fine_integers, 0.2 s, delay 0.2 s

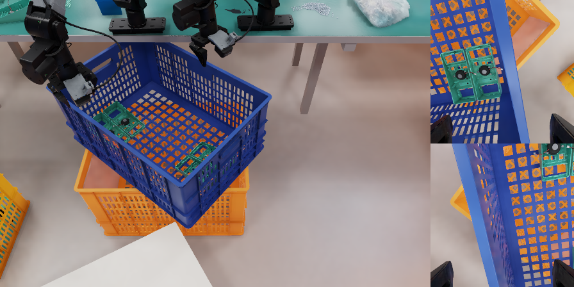R -184 -38 6, -9 -11 -99, -65 76 -3, 75. L -359 359 7, 2 -1 -100, -63 78 -2, 76. Camera -1089 -42 704, 62 0 -79, -2 -100 -2
-18363,-3846,629,10340,-28343,1126,7528,-35888,35937,688,-10439,29512,-305,7589

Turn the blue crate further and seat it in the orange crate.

-22379,-3969,2642,6265,-29497,639,7566,-31303,37702,2273,-6608,30983,-1009,7604
